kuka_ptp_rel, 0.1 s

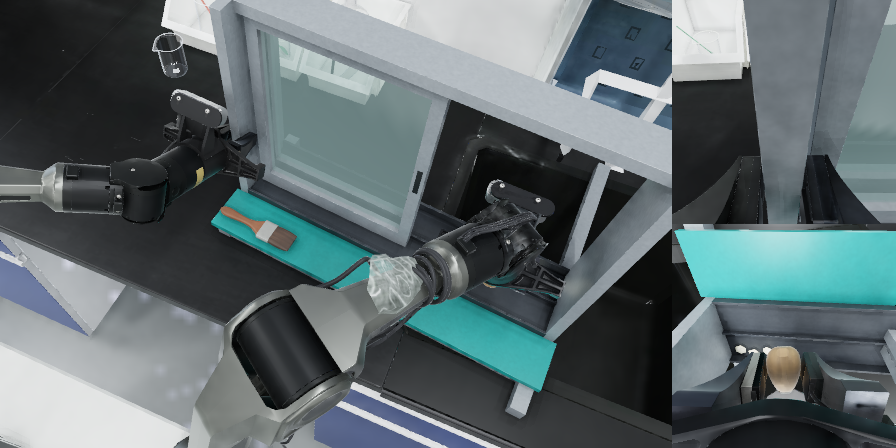R joints -34 108 -89 4 55 -29, 387 -528 149, 36 -13 -92, 11 99 -10, 26. L joints -58 130 -106 72 47 -94, 440 -106 169, 91 -9 -41, -10 -100 0, 15. Camera -34 -440 817, 51 18 -84, 39 -92 4

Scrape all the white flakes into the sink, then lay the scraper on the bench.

R: PTP_REL {A1 1.46, A2 0.82, A3 -1.60, A4 -2.49, A5 2.09, A6 1.80}
R: GRIP(0.0)
L: GRIP(0.0)
